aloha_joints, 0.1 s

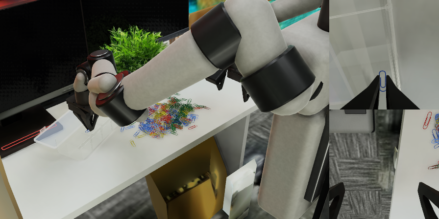R joints -54 72 -75 -141 -6 57 -58, 297 -178 144, -3 1 -100, 100 0 -3, 89. L joints -44 23 -48 -74 -31 41 -77, 542 157 63, -2 1 -100, -99 -15 2, 8. Camera -270 646 773, 59 -57 -58, -70 -72 0
[-0.769, 0.397, -0.843, -1.284, -0.537, 0.722, -1.347, 0.09, -0.944, 1.264, -1.311, -2.459, -0.107, 1.002, -1.015, 0.99]

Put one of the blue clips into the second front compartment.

[-0.738, 0.364, -0.830, -1.231, -0.561, 0.685, -1.307, 0.05, -0.944, 1.264, -1.311, -2.459, -0.107, 1.002, -1.015, 0.99]
